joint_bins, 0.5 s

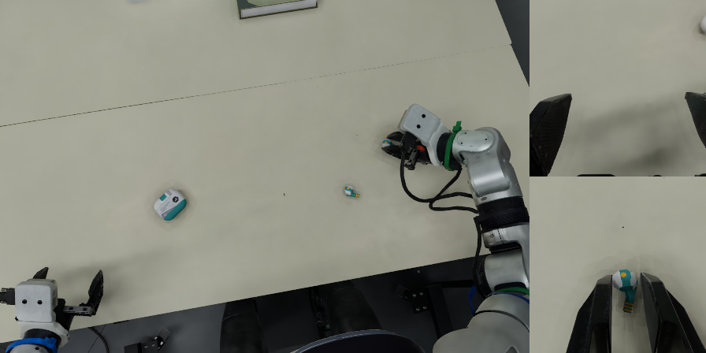R joints -32 -49 11 25 12 23 61, 343 -223 28, 44 53 -72, 76 -65 -2, 17. L joints 21 47 37 -6 -28 27 -46, 228 355 68, 80 -18 -58, -27 -96 -7, 81. Camera 132 39 763, 26 -3 -96, -21 -98 -2

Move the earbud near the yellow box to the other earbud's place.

128 128 128 128 128 128 128 0 128 128 128 128 128 128 128 255
